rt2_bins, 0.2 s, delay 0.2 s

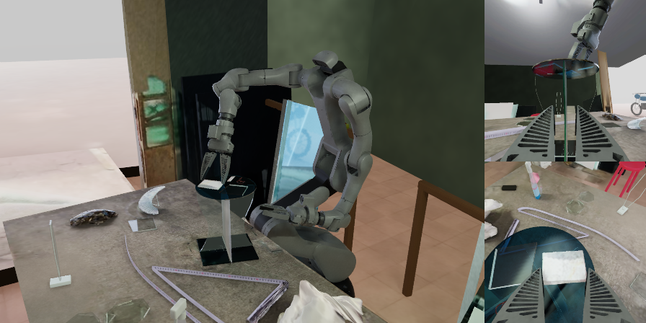R 579 166 310, 35 36 -86, 72 -69 0, 82. L 378 225 164, 96 -9 27, -9 -100 -1, 39. Camera 1006 1690 959, -32 -88 -34, -94 34 0

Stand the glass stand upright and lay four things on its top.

0 128 128 128 129 128 128 45 128 128 128 128 128 128 170
